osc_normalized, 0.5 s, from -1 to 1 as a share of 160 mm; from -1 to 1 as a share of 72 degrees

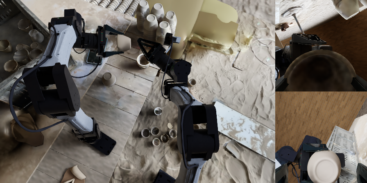R 389 207 220, 9 97 24, 39 19 -90, 84. L 348 279 214, 60 -74 -31, 78 46 43, 67. Camera 48 13 785, 28 17 -94, 53 -85 0

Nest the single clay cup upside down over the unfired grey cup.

[-0.126, 0.215, -0.037, -0.002, 0.001, 0.000, -0.71, -0.004, -0.005, 0.005, -0.006, 0.002, 0.002, -0.31]
